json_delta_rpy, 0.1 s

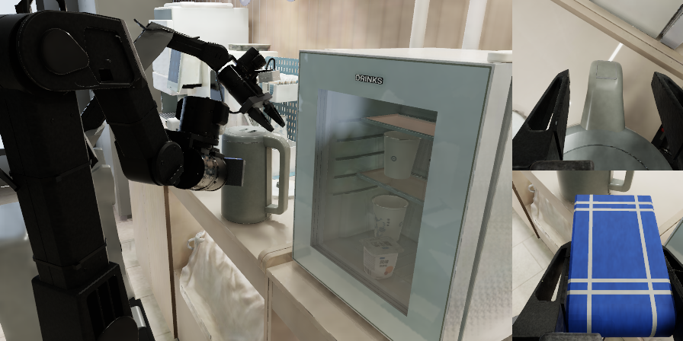R 255 -80 246, 58 72 -37, 78 -63 0, 52. L 486 138 268, 43 -62 -65, -83 -56 -1, 54. Camera -4 -720 494, 43 84 -33, 89 -45 1

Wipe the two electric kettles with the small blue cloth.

{"right": {"grip": 0.12}, "left": {"position": {"x": -0.5, "y": 0.2, "z": -1.3}, "rotation": {"roll": -0.7, "pitch": -0.1, "yaw": -1.3}, "grip": 0.61}}
